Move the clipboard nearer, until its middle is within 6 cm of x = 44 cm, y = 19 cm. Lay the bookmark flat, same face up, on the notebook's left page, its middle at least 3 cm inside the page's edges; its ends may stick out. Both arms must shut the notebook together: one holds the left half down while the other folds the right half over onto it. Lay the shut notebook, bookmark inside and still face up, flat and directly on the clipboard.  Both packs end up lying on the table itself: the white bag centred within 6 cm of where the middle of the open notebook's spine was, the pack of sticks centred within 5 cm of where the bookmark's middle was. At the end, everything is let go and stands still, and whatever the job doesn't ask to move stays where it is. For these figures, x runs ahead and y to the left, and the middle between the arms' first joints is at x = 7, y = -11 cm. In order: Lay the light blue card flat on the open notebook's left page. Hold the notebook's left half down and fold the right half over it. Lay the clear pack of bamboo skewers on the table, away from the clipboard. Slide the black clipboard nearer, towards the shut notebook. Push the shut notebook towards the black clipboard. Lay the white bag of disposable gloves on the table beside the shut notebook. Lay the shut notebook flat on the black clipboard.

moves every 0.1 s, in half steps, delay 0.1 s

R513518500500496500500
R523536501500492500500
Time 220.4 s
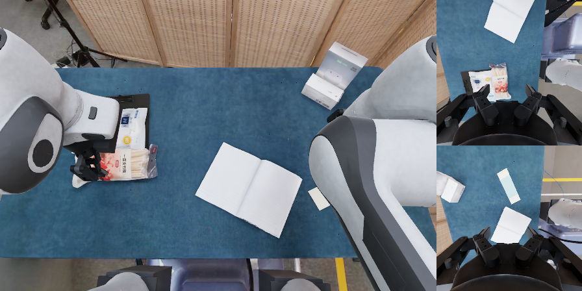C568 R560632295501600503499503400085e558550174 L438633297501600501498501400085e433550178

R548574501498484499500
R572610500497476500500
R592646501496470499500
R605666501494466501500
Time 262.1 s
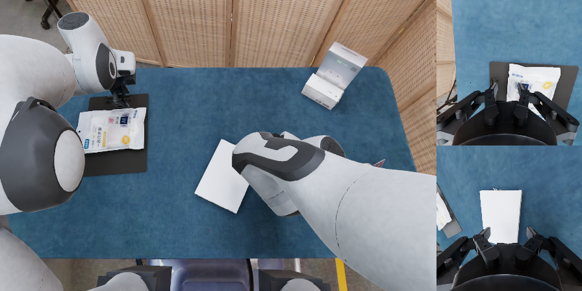C568 R522689301465593513586538465085e552543226 L416689370500600502512502401049e434564270

R480542502500512490500 L434554555494510501500
R496546505500508490500 L468554536496508499500
R509548505503504490500 L491552524497508497500
R515536504503502490500 L507534514495508496500
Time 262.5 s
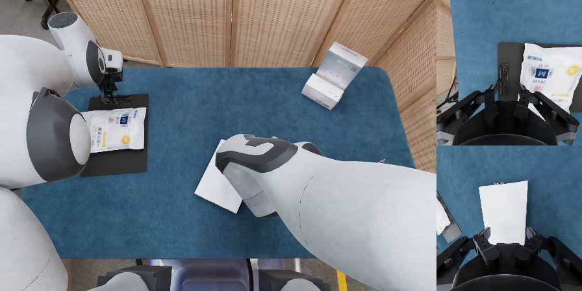C568 R516695300465593514583537459085e548545232 L404699377498600501510501401049e430573278

R517526504503500490500 L514518509498506496500
R516514503503500490500 L513504506499506494500
R517508501503500490500 L513496503499506494500
R517504501503500490500 L512494502499504494500
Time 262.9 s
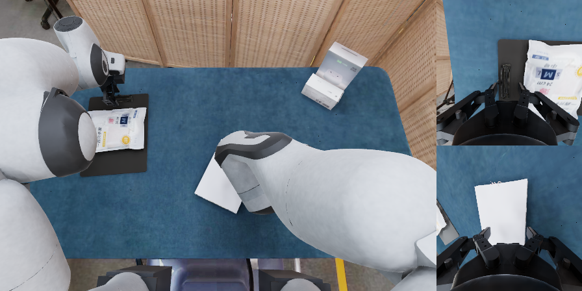C568 R516697301466593513583537459085e546546236 L404701378498600500510500400049e430576281

R518504500503500490500 L513496500499504494500
R515504497502500491500 L513498497499504494500
R509504495 L510498498
R505504494 L507498498
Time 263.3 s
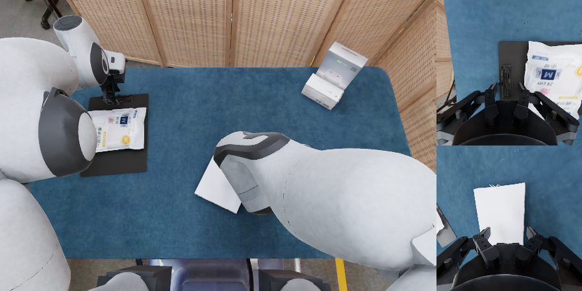C568 R517698301469594515584535459085e545547236 L405701379499600500508500400049e430576281

R505502494 L504498498
R504500495
R503498497
hold
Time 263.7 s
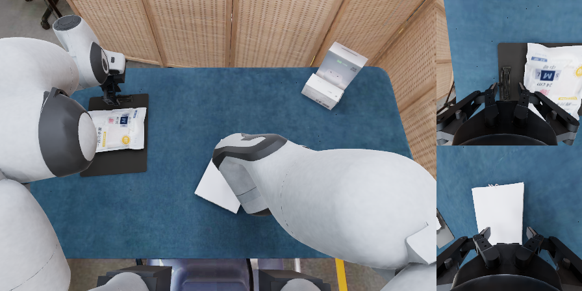C568 R518698301470594515585533459085e545547236 L405701378500600500507500400049e430576281

hold
hold
hold
hold
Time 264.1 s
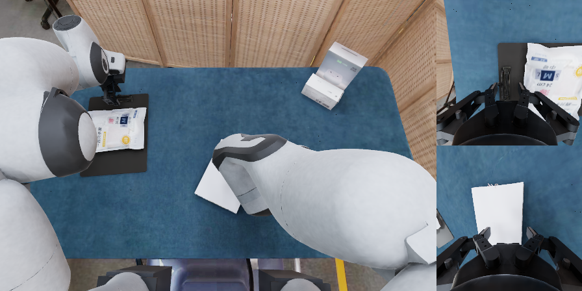C568 R518698301470594515585533460085e545547236 L405701378500600500507500400049e430576281

hold
hold
hold
hold
